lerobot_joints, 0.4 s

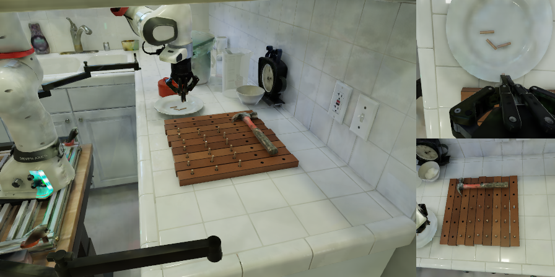R joints 3 0 17 -136 6 139 102, 472 193 85, 1 10 -100, 100 6 2, 4. Camera 344 -796 500, 19 83 -52, 97 -23 0
{"j1.pos": 3.3, "j2.pos": 0.1, "j3.pos": 17.3, "j4.pos": -136.2, "j5.pos": 6.3, "j6.pos": 138.9, "j7.pos": 102.2, "grip.pos": 5}

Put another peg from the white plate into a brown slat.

{"j1.pos": 3.6, "j2.pos": 1.2, "j3.pos": 18.2, "j4.pos": -131.5, "j5.pos": -21.0, "j6.pos": 124.6, "j7.pos": 123.0, "grip.pos": 0}
